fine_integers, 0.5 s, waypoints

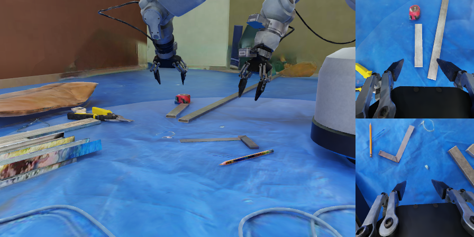R 252 -20 101, 19 33 -93, 87 -50 0, 70. L 531 -30 126, 14 -56 -82, -97 -24 0, 84. Camera -7 979 266, 44 -87 -23, -89 -45 0
25170,-2013,10084,-25179,-14542,-4917,6994,53149,-2976,12614,21205,-16527,6720,8352

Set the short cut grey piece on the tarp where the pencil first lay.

25166,-2012,10075,-25180,-14558,-4933,6963,52959,-2606,13208,21197,-16515,6758,8450
